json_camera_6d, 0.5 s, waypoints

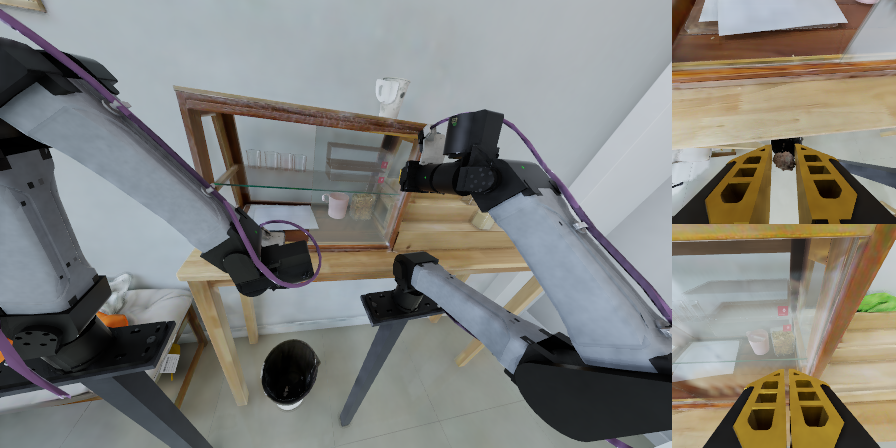R 184 -124 492, -18 -26 95, 98 3 20, 0. L -162 122 492, -14 17 98, 99 4 13, 18. Camera 409, 13 -85 -52
{"right": {"position": [0.184, -0.124, 0.492], "rotation": [0.083, -0.964, -0.253, 0.980, 0.033, 0.197], "gripper": 0.000}, "left": {"position": [-0.162, 0.122, 0.492], "rotation": [0.013, -0.986, 0.169, 0.990, 0.036, 0.133], "gripper": 0.018}}

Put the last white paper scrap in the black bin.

{"right": {"position": [0.184, -0.124, 0.492], "rotation": [0.083, -0.964, -0.254, 0.980, 0.033, 0.196], "gripper": 0.000}, "left": {"position": [-0.167, 0.130, 0.486], "rotation": [0.034, -0.980, 0.195, 0.987, 0.063, 0.146], "gripper": 0.014}}
